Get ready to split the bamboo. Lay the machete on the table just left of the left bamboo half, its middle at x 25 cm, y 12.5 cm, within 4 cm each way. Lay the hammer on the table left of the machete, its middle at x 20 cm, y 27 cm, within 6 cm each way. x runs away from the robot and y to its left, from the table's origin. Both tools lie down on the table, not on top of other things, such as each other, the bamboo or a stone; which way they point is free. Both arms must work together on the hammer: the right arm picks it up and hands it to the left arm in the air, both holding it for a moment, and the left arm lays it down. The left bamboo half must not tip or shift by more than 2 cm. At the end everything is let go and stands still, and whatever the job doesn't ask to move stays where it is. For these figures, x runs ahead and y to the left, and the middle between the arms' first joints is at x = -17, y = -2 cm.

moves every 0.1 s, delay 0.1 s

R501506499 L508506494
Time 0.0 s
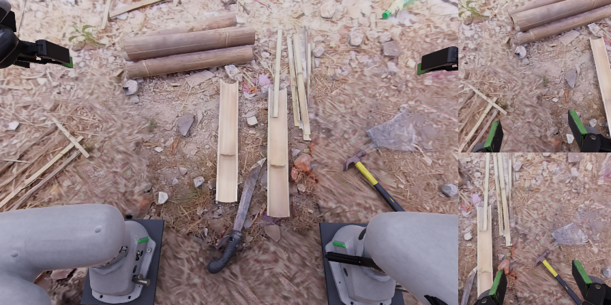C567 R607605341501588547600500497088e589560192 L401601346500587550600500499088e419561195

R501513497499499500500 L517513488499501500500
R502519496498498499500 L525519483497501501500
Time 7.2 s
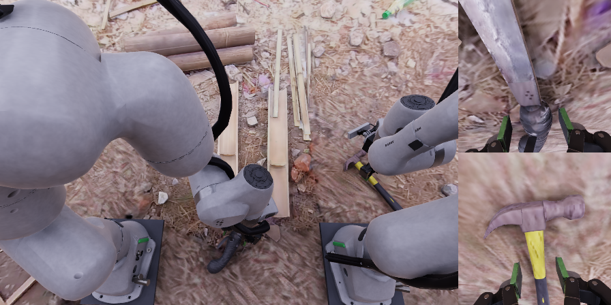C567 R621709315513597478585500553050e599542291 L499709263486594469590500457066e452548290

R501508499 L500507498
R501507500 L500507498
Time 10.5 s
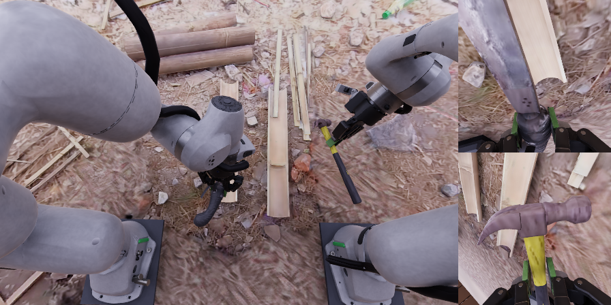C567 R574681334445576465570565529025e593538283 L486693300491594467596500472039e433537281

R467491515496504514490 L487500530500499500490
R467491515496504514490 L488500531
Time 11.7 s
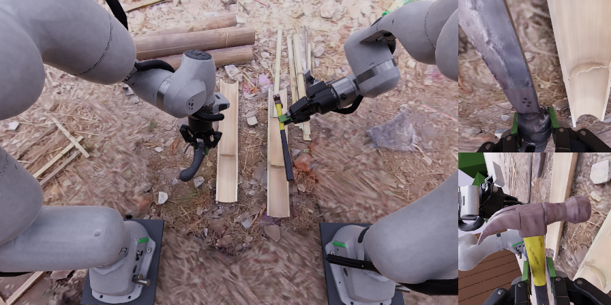C567 R532674352408525470524597507025e590555310 L469699338492594467597500477039e425546302

R469489516497504514490 L494517517
R471490515496504513490 L497516510
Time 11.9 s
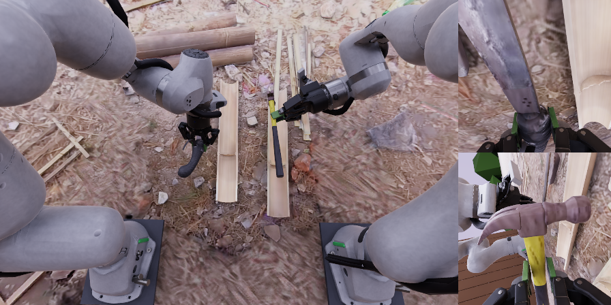C567 R528673355406518472517598505025e590557313 L468702340492594466597500477039e425548305

R474490512496503512490 L499515507
R486492508498501507490 L499507504
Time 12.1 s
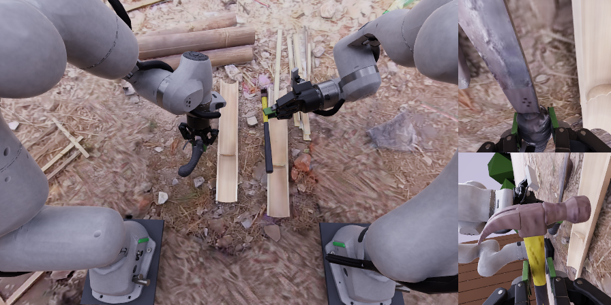C567 R521672358404509474509600502025e589561316 L468706341492594466597500477039e425551309

R488492507499501505490 L500506503
R488491507499501505490 L499506503
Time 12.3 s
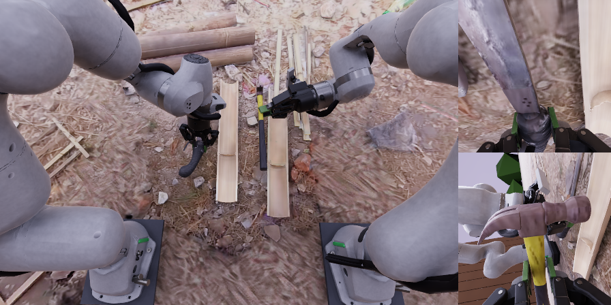C567 R520672358404508474507600502025e589562317 L467707341492594466597500477039e425551309

R488492505498501505490 L500506503
R491495504498501504490 L500505503
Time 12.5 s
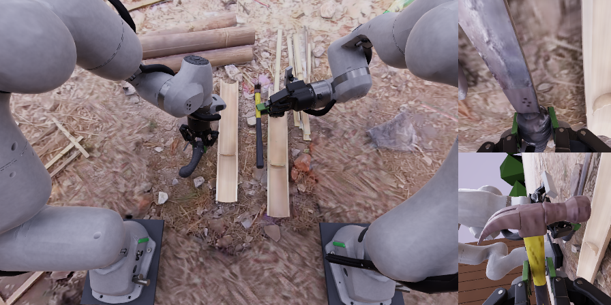C567 R517671359403504475504600501025e589563318 L468709341492594466597500477039e425552311

R492493505499501503490 L500503503
R491492505500501503490 L500503502
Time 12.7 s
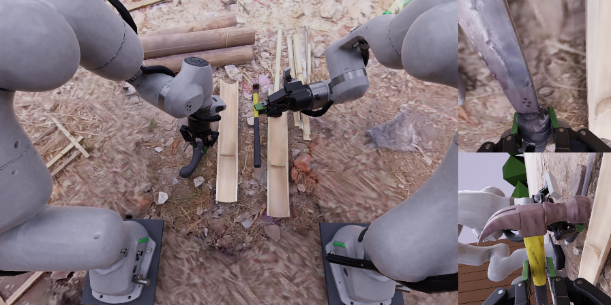C567 R515670360403503476503600501025e589564318 L467710341492594466597500477039e425554312

R492494504 L500504501
R493495503499500502490 L500502502
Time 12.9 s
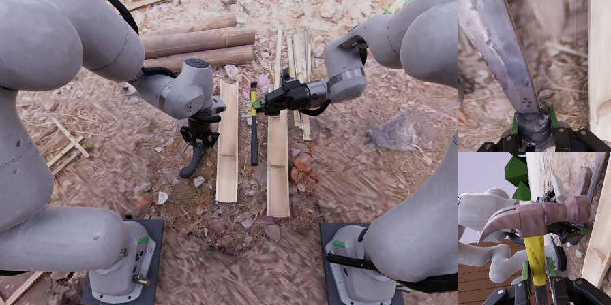C567 R514670361403502477502600501025e589564319 L468711341492594466597500477039e426554312

R494494503 L500502503
R493494504 L500501502500500500521
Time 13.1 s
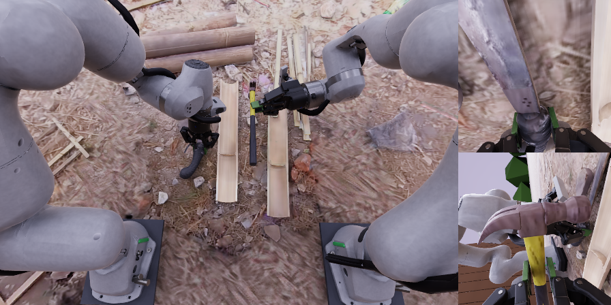C567 R513670361403502476502600501025e588565319 L468712341492594467597500477039e426554313

R493494504 L500500502500500500521
R495495502 L500500501500500500521
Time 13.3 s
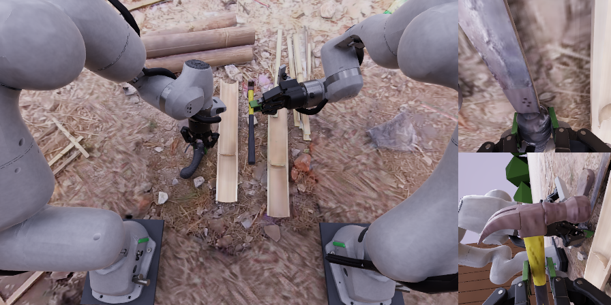C567 R512670362403501476501600501025e588565319 L468712342492594467597500477046e426555313

R497495501 L500500501500500500515
R499495501 L500499501500500500505
